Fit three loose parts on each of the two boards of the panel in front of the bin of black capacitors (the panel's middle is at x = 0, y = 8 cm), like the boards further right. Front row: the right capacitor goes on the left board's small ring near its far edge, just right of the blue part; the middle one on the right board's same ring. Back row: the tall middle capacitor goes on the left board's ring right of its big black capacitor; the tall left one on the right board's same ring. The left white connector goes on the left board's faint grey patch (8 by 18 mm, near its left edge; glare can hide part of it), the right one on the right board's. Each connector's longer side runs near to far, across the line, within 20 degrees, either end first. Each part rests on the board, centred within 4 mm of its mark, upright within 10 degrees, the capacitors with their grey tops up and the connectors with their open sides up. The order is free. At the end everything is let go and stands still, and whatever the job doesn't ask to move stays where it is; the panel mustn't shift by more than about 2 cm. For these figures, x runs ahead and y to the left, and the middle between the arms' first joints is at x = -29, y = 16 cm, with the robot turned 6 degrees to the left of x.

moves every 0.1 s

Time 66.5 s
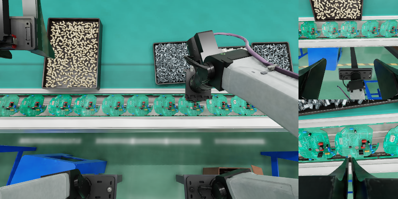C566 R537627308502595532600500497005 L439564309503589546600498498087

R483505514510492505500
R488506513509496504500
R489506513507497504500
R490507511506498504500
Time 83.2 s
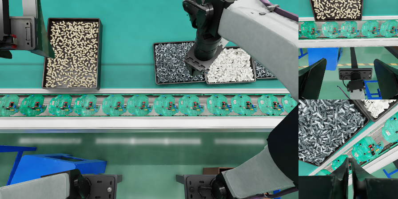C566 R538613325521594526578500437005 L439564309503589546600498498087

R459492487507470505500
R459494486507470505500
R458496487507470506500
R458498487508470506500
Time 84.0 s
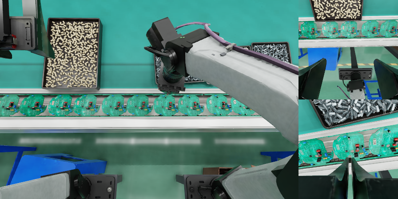C566 R517621313505594534599501485005 L439564309503589546600498498087

R475506498505484506500
R476512495503485505500
R476512494502486504500
R479510498502488505500
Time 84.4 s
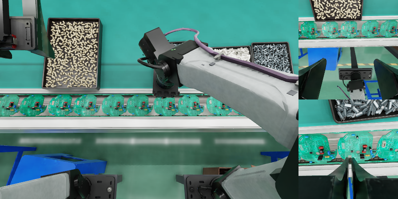C566 R513626311501593536600501496005 L439564309503589546600498498087

R484512500502492504500
R489512501502495503500
R491510502502497503500
R492508504503498503500
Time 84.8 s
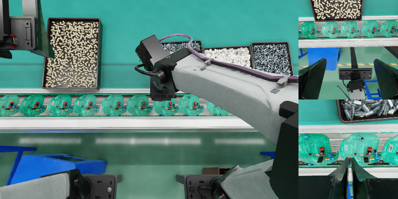C566 R511630311500593536600500500005 L439564309503589546600498498087

R494508505503499502500
R495508504503499502500
R496508505503500501500
R496505504503500501500
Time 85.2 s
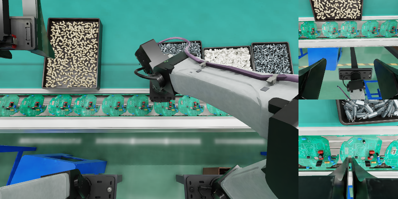C566 R511633311500593536600500500005 L439564309503589546600498498087

R496502505503500502500
R496500504503500502500
R497499504503500502500
R497498503502500502500
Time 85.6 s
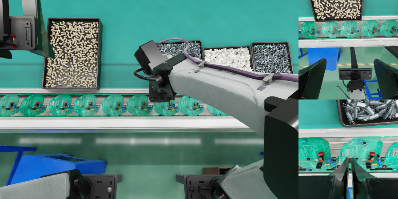C566 R510633311500593537600500500005 L439564309503589546600498498087

R497499503
R497498503
R497498503
R497498503
R497498503
R497498503
R497498503
R497499502
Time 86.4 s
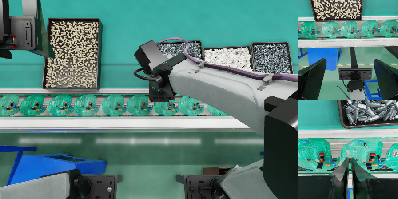C566 R510633312500593538600500500005 L439564309503589546600498498087

R498499501
hold
hold
hold
R499503499
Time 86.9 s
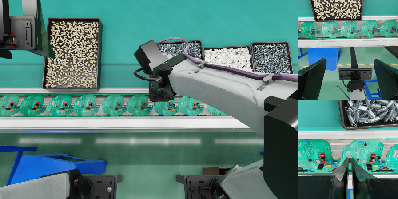C566 R510633312500592538600501500005 L439564309503589546600498498087

R498506499
R498507499
R497508499
R497510499
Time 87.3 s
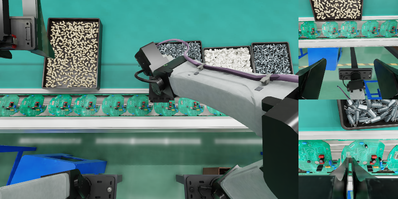C566 R510635312499592539600501500005 L439564309503589546600498498087

R497510499
R497509499
R497506499
R497505499
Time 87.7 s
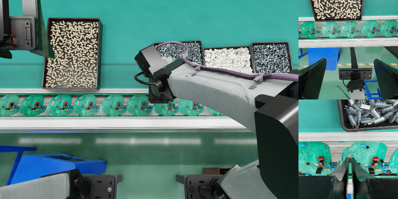C566 R510636312499592539600501500005 L439564309503589546600498498087

R498504499
R499504499
R499504498
R499504498
R499504498
R499503498
R499503498
R499503498
R499503498
R499503498
R499503499
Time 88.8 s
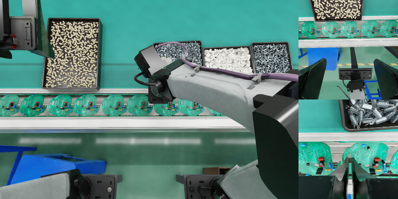C566 R509637312499592539600501500005 L439564309503589546600498498087

R499502499
hold
hold
hold
R499500500501500500514
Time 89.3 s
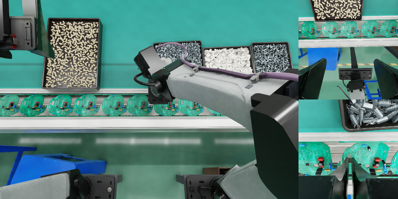C566 R509637311499592539600501500007 L439564309503589546600498498087

R500500500501500500513
R500500500501500500509
hold
R499474503502500501500
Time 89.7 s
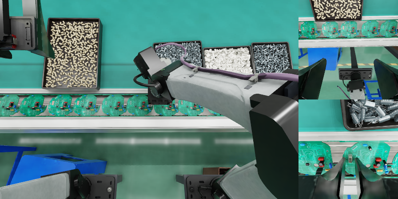C566 R509638311499592539600501500017 L439564309503589546600498498087

R498450505504500502500
R507434499503498504522
R515424494502497506522
R521445488500497503514
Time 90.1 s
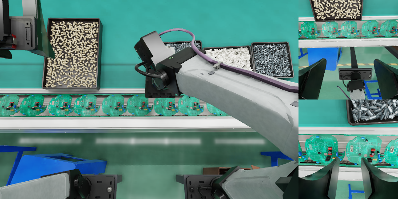C566 R510622312495590543600506501039 L439564309503589546600498498087

R522472486497498499500
R518492486495498497500
R515497488495498497500
R515496490497499498500
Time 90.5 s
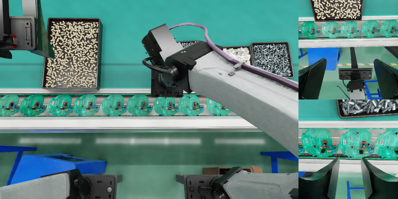C566 R513619310497591541600504501039 L439564309503589546600498498087

R516497490497500498500
R516496490
R514494492
R511492493
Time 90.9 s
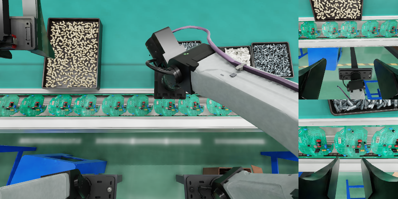C566 R516621309498592539600502499039 L439564309503589546600498498087

R508491494
R507491495
R507491495
R507491495
R507491495
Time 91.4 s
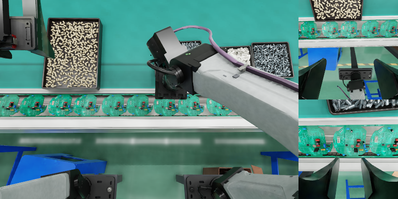C566 R517620308498592540600502500039 L439564309503589546600498498087

R505493496
R503497496
R501500497
R500501498
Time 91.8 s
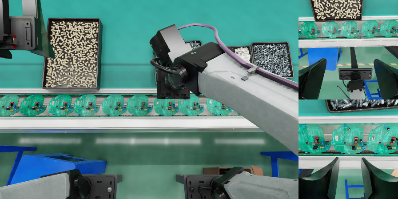C566 R518618308498592540600502500039 L439564309503589546600498498087

hold
hold
hold
hold
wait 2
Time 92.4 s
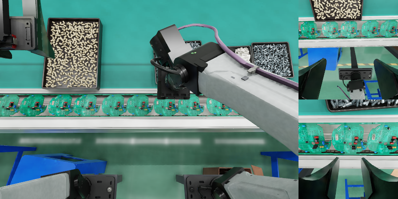C566 R518619308498592540600502501039 L439564309503589546600498498087

hold
hold
hold
hold
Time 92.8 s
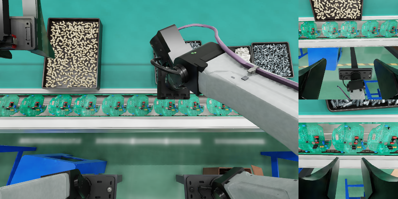C566 R518619308498592539600502501039 L439564309503589546600498498087

hold
hold
hold
hold
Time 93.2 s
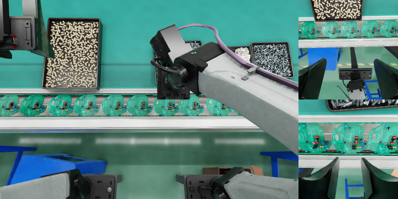C566 R518619308498592539600502501039 L439564309503589546600498498087

done
